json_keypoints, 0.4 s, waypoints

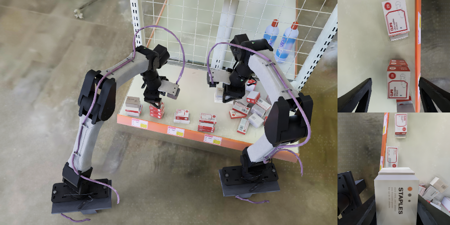R 236 -239 216, 5 25 -97, 97 -23 0, 36. L 324 -7 103, -10 -23 -97, -92 39 0, 64. Camera -377 32 1050, 56 -6 -83, -10 -99 0
{"right": {"points": [229.3, -268.9, 331.8, 208.2, -232.5, 215.9, 263.1, -245.2, 215.6]}, "left": {"points": [336.2, 20.7, 219.5, 285.8, 9.2, 103.4, 362.9, -23.1, 103.3]}}

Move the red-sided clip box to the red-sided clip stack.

{"right": {"points": [229.2, -268.9, 331.8, 225.9, -236.6, 215.8, 245.4, -241.1, 215.7]}, "left": {"points": [291.6, -59.4, 213.0, 232.5, -75.4, 97.4, 334.3, -99.1, 95.8]}}
